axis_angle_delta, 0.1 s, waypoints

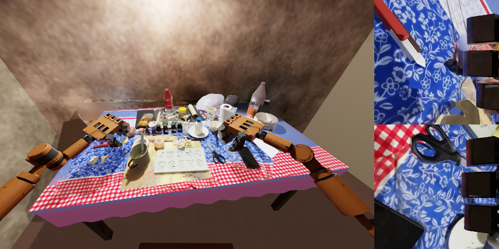R 593 -237 136, -13 -3 -99, -97 20 12, 42, tips -133 -54 130, -144 -102 127, -120 -130 127, -97 -155 115. L 685 417 93, 12 8 -99, 93 35 14, 46, tips -132 58 131, -150 121 124, -115 138 127, -90 162 116. Base. Camera 82 -1 637, 82 0 -57, 0 -100 1

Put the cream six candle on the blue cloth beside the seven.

right position: 0.0 -0.1 0.0; rotation: 0.50 0.31 -0.81 0.4; gripper: 4.2; thumb: 0.0 0.0 -0.1; index: -0.1 0.0 -0.1; middle: 0.1 0.0 0.1; ring: 0.1 0.1 0.0
left position: -6.6 3.3 -4.9; rotation: 0.56 0.52 -0.65 13.1; gripper: 4.6; thumb: 0.0 -0.1 0.1; index: 0.0 0.0 0.0; middle: 0.0 0.0 0.0; ring: -0.1 0.1 0.0
base: 0.0 0.0 0.0
